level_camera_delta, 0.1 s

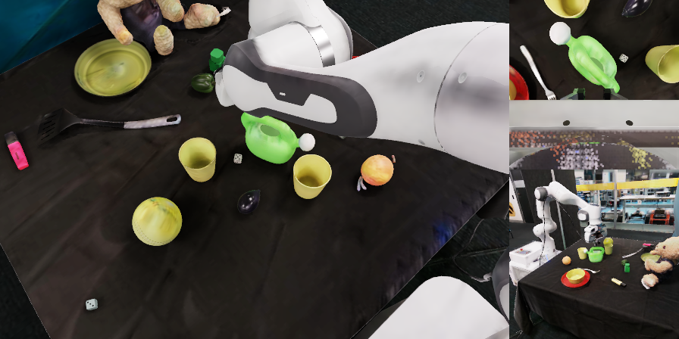R 33 601 463, -2 100 1, -94 -1 -35, 26. Camera 761, 1 89 46, 100 -1 0

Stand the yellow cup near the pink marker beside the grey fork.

R465495470499517503501
